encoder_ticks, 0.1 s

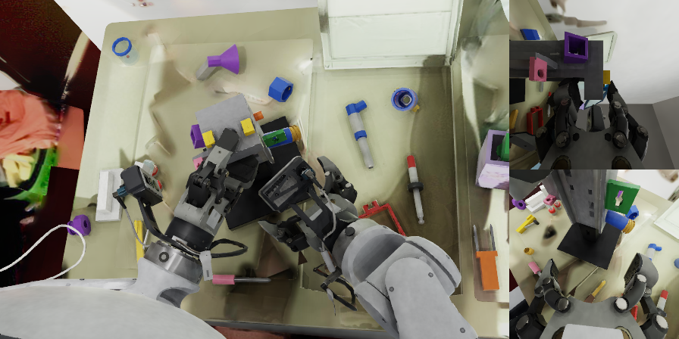R joints -104 -66 72 -111 -78 -24 21, 333 -54 79, 57 68 -46, 75 -66 -4, 121. L joints 61 -58 -2 -111 -21 -11 64, 351 0 211, 94 -34 -1, 1 0 100, 45. Camera 105 -205 847, 31 25 -92, 11 -97 -23
869,1296,2868,781,1163,1775,2282,121,2741,1387,2029,785,1810,1927,2781,45

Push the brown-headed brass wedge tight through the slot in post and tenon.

869,1296,2868,781,1163,1775,2282,121,2747,1418,2046,773,1846,1904,2779,46
